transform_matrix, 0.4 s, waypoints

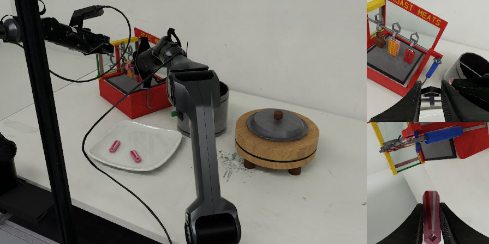R 416 160 222, 40 77 -49, -43 -31 -85, 17. L 380 234 278, 86 -17 -48, -2 -95 31, 21. Camera -546 -541 711, 76 42 -50, 49 -87 0
right matrix: 0.810 -0.431 0.398 0.416 -0.549 -0.315 0.775 0.160 -0.209 -0.845 -0.492 0.222; gripper: 0.017
left matrix: 0.515 -0.018 0.857 0.380 0.256 -0.951 -0.174 0.234 0.818 0.309 -0.485 0.278; gripper: 0.021

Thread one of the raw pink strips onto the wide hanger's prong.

right matrix: 0.812 -0.427 0.397 0.413 -0.543 -0.305 0.782 0.167 -0.213 -0.851 -0.480 0.221; gripper: 0.000
left matrix: 0.519 -0.020 0.854 0.380 0.267 -0.946 -0.185 0.232 0.812 0.324 -0.486 0.278; gripper: 0.000
